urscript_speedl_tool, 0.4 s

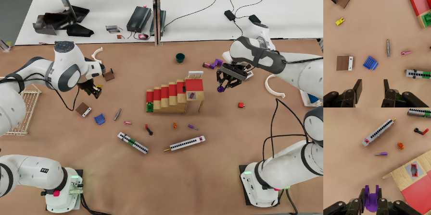R 308 944 581, -28 92 -29, -88 -12 46, 23. L -355 919 530, 0 100 0, 90 0 -43, 41. Camera 1206, -1 90 44, 100 1 0

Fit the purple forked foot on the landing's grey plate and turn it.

speedl(in_tool([0.045, 0.118, 0.041, 0.05, 0.67, 0.14]), a=5) # right
rq_move(255) # right
speedl(in_tool([0.000, 0.000, 0.000, 0.00, 0.00, 0.00]), a=5) # left
rq_move(134) # left
